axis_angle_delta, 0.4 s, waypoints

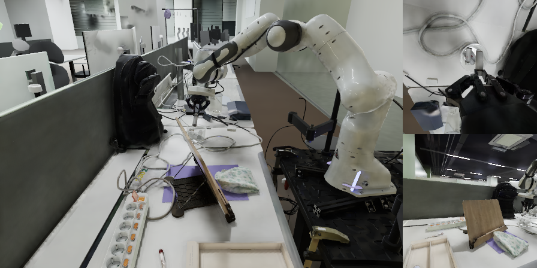R 578 -524 152, 14 -9 -99, 99 4 14, 21. Camera 488 801 604, 4 -92 -40, -100 -5 0

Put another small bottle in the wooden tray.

position: -3.0 12.2 8.4; rotation: 0.22 0.37 0.90 16.0; gripper: 0.0
